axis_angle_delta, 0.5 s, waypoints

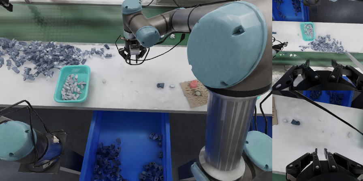R 468 29 69, 0 1 -100, -16 99 1, 30. L 368 455 425, 47 2 -88, -2 100 1, 87. Camera -118 -16 750, 51 3 -86, 4 -100 -1

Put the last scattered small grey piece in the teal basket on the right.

right position: -8.7 14.7 -2.2; rotation: 0.98 -0.18 0.10 0.1; gripper: 3.0
left gripper: 8.8
